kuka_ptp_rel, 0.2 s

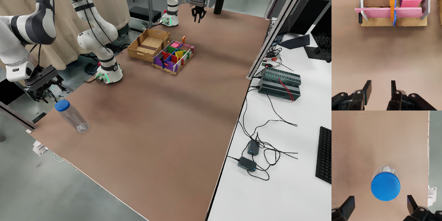R joints -22 -20 -50 -128 -15 114 -62, 126 -990 310, 2 1 -100, -1 -100 -1, 89. L joints -29 -12 -2 -144 -9 135 70, 381 280 214, -1 -10 -99, -100 8 0, 38. Camera 852 -1152 858, -30 50 -81, 88 48 -2

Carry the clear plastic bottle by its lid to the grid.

R: PTP_REL {A1 0.03, A2 -0.18, A3 -0.15, A4 -0.21, A5 -0.04, A6 0.39, A7 0.01}
L: GRIP(38.2)
